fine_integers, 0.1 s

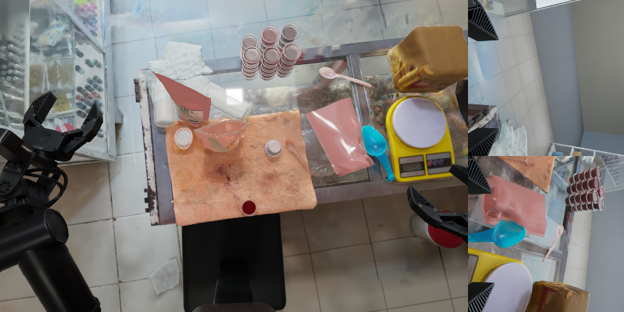R 266 -442 140, 74 30 -60, 39 -92 1, 103. L 477 349 126, 93 -23 -30, -24 -97 0, 103. Camera 243 -9 717, 13 -1 -99, -3 -100 1
26561,-44157,14005,-26190,-5375,-13100,10300,47741,34935,12625,24041,-2990,17710,10300

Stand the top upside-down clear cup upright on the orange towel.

26802,-43796,13893,-26127,-5478,-13066,10300,47741,34935,12625,24041,-2990,17710,10300
